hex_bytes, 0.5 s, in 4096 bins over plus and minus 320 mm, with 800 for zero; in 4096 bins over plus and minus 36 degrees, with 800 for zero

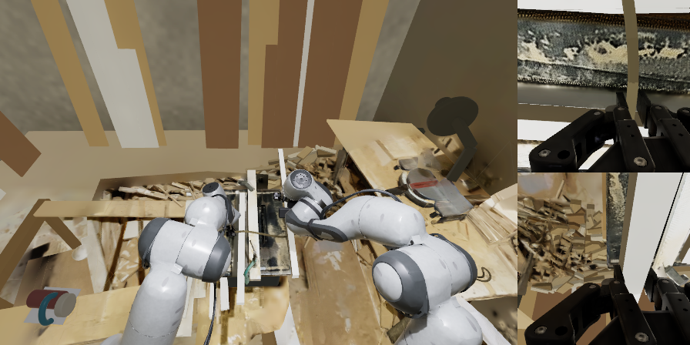R 149 904 731, -1 88 47, -100 0 -3, 24. L -91 1107 686, 22 98 2, -12 1 99, 16. Camera 1136, 2 71 70, 100 -3 0

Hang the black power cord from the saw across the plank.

800800800800800800FFE8018008007F5803806FFF
